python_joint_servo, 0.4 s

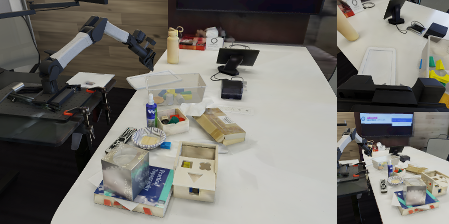R joints 63 157 125 -14 20 19, 331 544 119, 60 41 -69, 57 -82 1, 42. Camera 704 -1005 726, -14 85 -50, 99 16 0
arm.servo_j([1.095, 2.748, 2.183, -0.253, 0.354, 0.340])
arm.gripper.move(0.042)

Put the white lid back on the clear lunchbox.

arm.servo_j([1.089, 2.786, 2.170, -0.242, 0.333, 0.352])
arm.gripper.move(0.041)
